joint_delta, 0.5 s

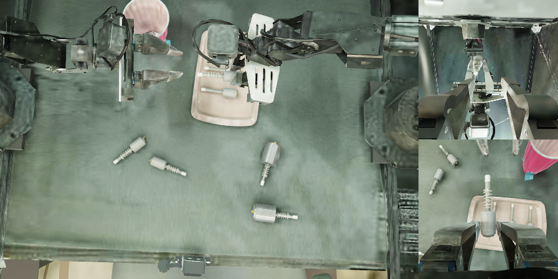R joints -8 -8 25 5 45 -11, 42 -68 174, 0 46 -89, 100 0 0, 21. L joints 13 -5 57 15 -45 -10, 60 41 181, 4 -98 -17, 100 5 -2, 34. Camera -225 -29 930, 19 0 -98, 4 -100 0

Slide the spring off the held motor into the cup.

R496499501504500498488 L474520490486472517501
